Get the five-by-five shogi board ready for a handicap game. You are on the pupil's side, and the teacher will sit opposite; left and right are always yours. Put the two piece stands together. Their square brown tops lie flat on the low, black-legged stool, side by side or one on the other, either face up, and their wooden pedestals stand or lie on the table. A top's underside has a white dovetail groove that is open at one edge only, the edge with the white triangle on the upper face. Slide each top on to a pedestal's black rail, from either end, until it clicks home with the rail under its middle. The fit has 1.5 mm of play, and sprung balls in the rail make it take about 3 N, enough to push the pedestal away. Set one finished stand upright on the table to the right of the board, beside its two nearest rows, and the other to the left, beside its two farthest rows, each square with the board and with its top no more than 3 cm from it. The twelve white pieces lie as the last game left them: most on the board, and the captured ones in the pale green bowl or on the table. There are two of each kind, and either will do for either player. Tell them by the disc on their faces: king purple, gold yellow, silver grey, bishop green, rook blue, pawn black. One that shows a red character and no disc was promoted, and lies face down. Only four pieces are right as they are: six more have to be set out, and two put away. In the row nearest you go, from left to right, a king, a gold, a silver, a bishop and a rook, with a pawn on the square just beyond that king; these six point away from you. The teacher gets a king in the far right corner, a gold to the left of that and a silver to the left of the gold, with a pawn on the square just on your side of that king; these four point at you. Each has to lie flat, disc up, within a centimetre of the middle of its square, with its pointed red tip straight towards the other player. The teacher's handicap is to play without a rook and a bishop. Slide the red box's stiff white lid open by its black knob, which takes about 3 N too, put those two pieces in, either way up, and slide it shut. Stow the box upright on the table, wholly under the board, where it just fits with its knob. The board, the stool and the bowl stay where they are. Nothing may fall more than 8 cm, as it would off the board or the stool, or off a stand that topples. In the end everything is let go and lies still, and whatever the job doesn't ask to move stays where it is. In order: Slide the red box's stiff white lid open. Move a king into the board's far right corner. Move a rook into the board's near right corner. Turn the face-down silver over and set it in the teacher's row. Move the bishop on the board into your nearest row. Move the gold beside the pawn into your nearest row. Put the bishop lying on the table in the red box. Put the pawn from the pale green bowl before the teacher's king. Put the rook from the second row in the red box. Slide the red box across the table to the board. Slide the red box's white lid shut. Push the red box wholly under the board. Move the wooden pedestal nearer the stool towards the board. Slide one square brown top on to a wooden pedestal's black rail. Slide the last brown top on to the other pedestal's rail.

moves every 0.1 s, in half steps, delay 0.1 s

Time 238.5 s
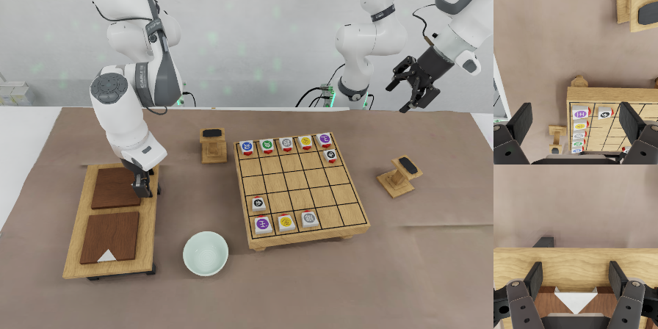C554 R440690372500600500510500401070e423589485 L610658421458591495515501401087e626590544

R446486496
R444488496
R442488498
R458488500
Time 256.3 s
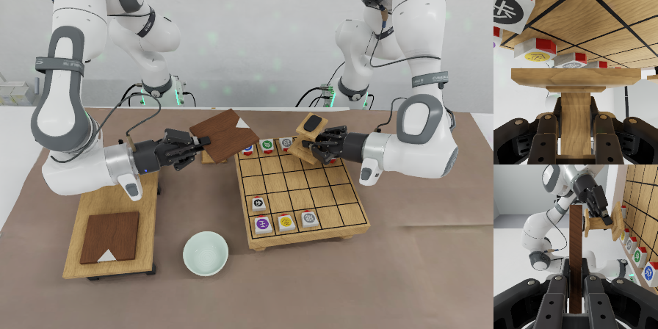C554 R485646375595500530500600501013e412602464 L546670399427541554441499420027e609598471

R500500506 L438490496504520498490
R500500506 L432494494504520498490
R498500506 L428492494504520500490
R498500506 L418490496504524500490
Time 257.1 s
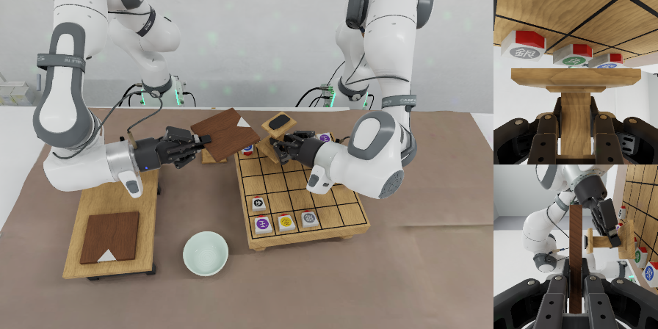C554 R485646377596500529500600500013e413601466 L525671401440539570424499436027e599609460

R496500496 L452486492504512500490
R498500496 L460488490502510498490
L466488490502508498490
L472486490502506498490
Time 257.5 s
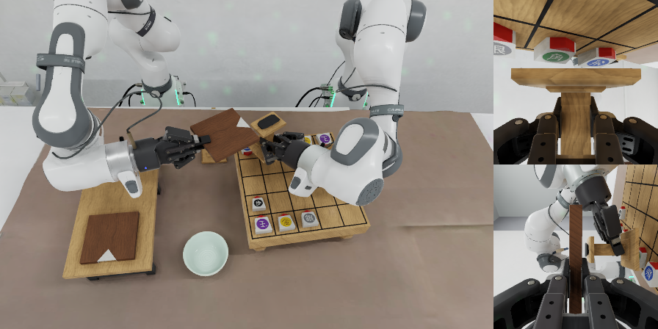C554 R485646376596500529500600500013e413601466 L518671401445538575419499441027e596615456

L476484490
L478484490502504498490
L478482492
L478482492502504498490
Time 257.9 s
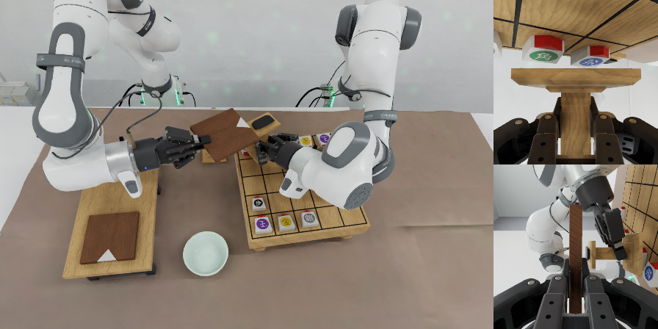C554 R485646376596500529500600500013e413601466 L515671401448538577417499444027e594619454

L484484492
L488484492
L494486492
L496484492
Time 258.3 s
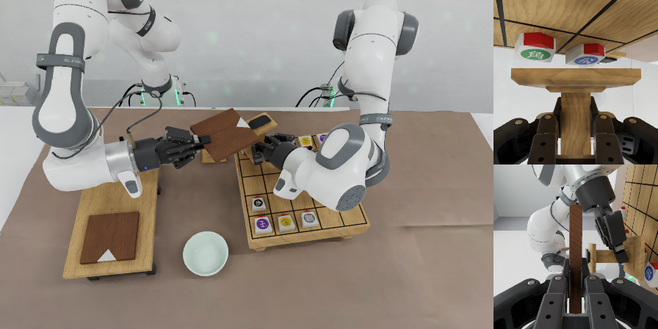C554 R485646376596500529500600500013e413601466 L513671401450538578416499446027e593621452

L496482492
L496482492
L498484494
L500490496
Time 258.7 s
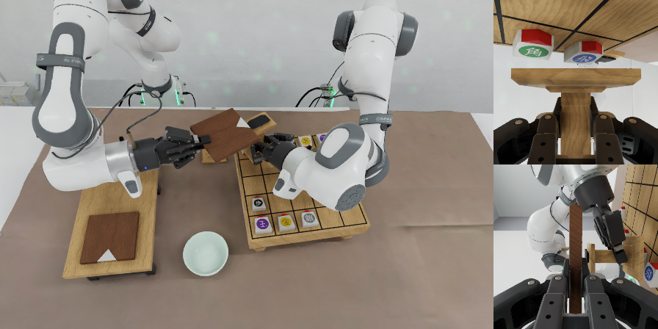C554 R485646376596500529500600500013e413601466 L513670401450538578416500446027e593622452

L502496496
hold
hold
hold
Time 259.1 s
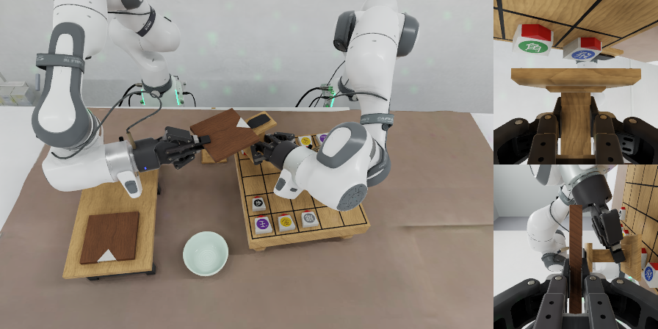C554 R485646376596500529500600500013e413601466 L513669400449538578416500445027e593622452

hold
hold
hold
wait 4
R504506504
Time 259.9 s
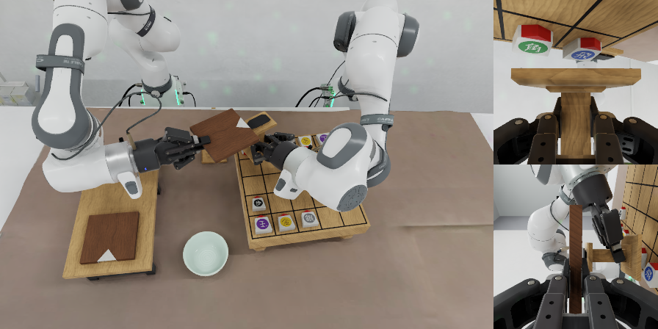C554 R485646376596500529500600500013e413601465 L513669400449537578416500445027e593622451

R508512508
R514518512502502498490
R516522514
R516524514
R516522514
R514520512
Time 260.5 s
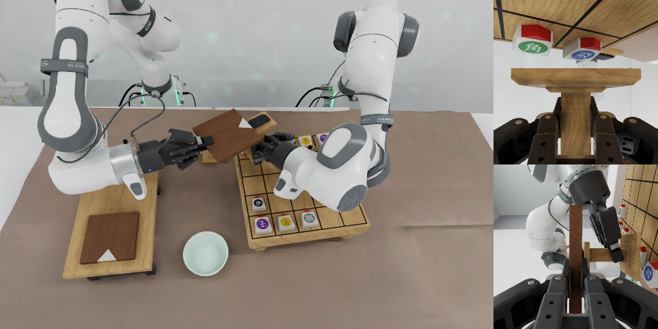C554 R487648377595499530501600502013e413601465 L513669400449537578416500445027e593622451

R510514508
R508512506
R506510504498506500490
R506508504498506500490
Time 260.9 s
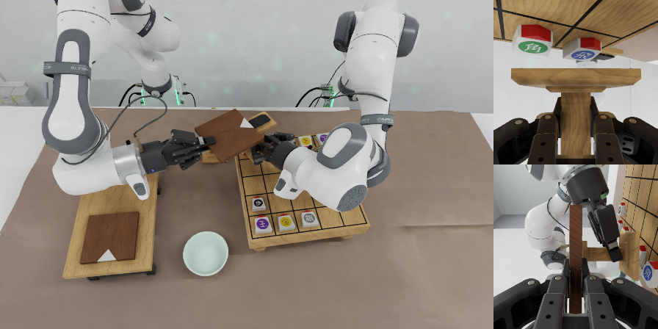C554 R488649378595498530501600502013e413602465 L513669400449537578416500445027e593622451

R512508506498506500490
R516508510
R520506514
R516504514
R510504512
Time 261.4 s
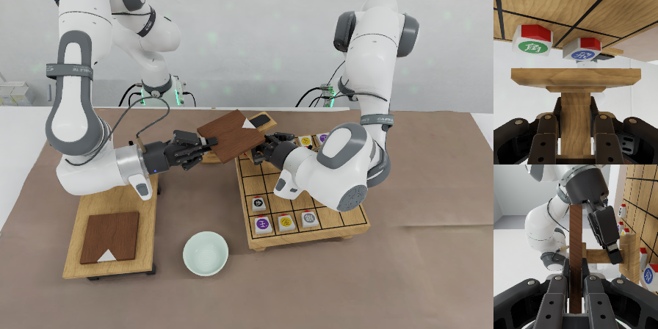C554 R489650378595497530502600502013e414602465 L513669400449537578416500445027e593622451

R506502510
R504502510
R504502510
R504502510
